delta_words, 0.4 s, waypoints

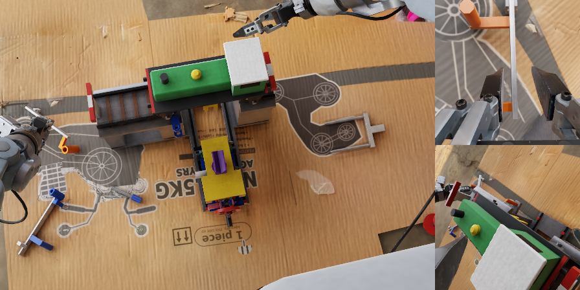R 56 894 490, -74 67 0, 51 57 64, 100. L -397 1139 364, 0 85 52, 44 -47 77, 28. Camera 1206, 0 96 27, 100 0 0

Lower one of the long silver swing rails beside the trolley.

R right 0 tipaway 0 open 1 L left 3 down 18 away 9 tipaway 0 close 1
